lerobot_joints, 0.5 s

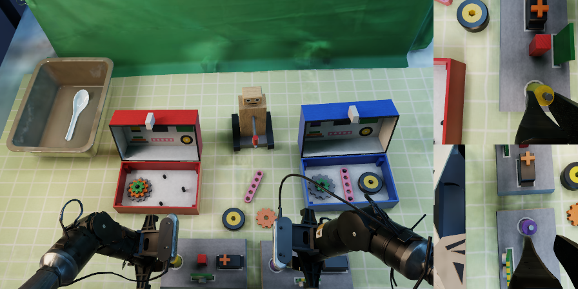R joints 39 81 -43 29 43 -70, 171 -67 87, 0 43 -90, 100 -2 -1, 34. L joints -8 73 -28 -34 50 105, 164 183 58, 1 -42 -91, -100 -1 -1, 23. Camera -2 5 851, 49 10 -87, 5 -100 -8
{"right_j1.pos": 39.2, "right_j2.pos": 80.9, "right_j3.pos": -42.6, "right_j4.pos": 29.4, "right_j5.pos": 42.8, "right_j6.pos": -69.8, "right_grip.pos": 34, "left_j1.pos": -8.1, "left_j2.pos": 72.7, "left_j3.pos": -27.7, "left_j4.pos": -34.1, "left_j5.pos": 49.7, "left_j6.pos": 104.5, "left_grip.pos": 23}

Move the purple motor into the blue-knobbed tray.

{"right_j1.pos": 35.6, "right_j2.pos": 76.9, "right_j3.pos": -46.1, "right_j4.pos": 35.0, "right_j5.pos": 45.9, "right_j6.pos": -53.3, "right_grip.pos": 33, "left_j1.pos": -8.1, "left_j2.pos": 72.7, "left_j3.pos": -27.7, "left_j4.pos": -34.1, "left_j5.pos": 49.7, "left_j6.pos": 104.5, "left_grip.pos": 0}
